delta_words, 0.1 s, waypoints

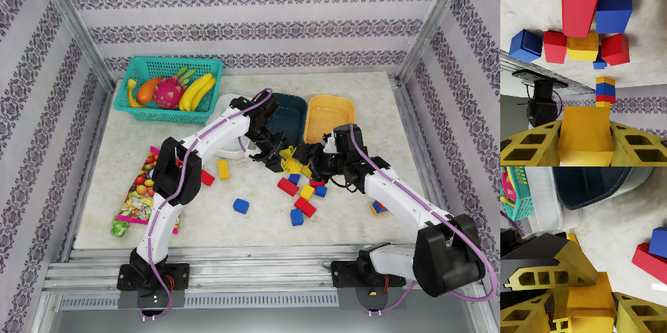R 120 791 451, -71 59 38, 53 81 -27, 43. L 97 808 453, 66 65 -38, 48 2 87, 31. Camera 939, -2 87 49, 100 2 0

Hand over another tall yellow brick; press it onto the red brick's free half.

R right 1 down 10 near 1 tipnear 1 cw 1 close 43 L right 0 tipaway 0 close 30
